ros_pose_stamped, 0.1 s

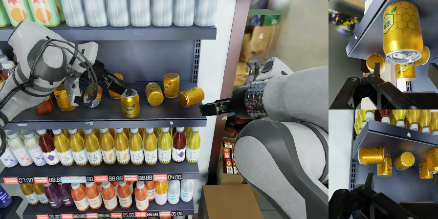R 400 -44 148, 68 48 -56, -57 82 1, 88. L 504 257 114, 48 -57 -66, 76 65 0, 75. Camera -108 2 474, 81 16 -57, 19 -98 0
right_pose: {position: {x: 0.3998, y: -0.0443, z: 0.1483}, orientation: {x: -0.261, y: 0.845, z: 0.144, w: 0.444}}
right_gripper: {position: 0.0882}
left_pose: {position: {x: 0.5037, y: 0.2568, z: 0.1142}, orientation: {x: 0.383, y: 0.828, z: -0.173, w: 0.373}}
left_gripper: {position: 0.0754}

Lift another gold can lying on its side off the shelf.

right_pose: {position: {x: 0.3932, y: -0.0461, z: 0.1414}, orientation: {x: -0.267, y: 0.843, z: 0.141, w: 0.445}}
left_pose: {position: {x: 0.5114, y: 0.2387, z: 0.1161}, orientation: {x: 0.300, y: 0.874, z: -0.087, w: 0.372}}
left_gripper: {position: 0.0752}
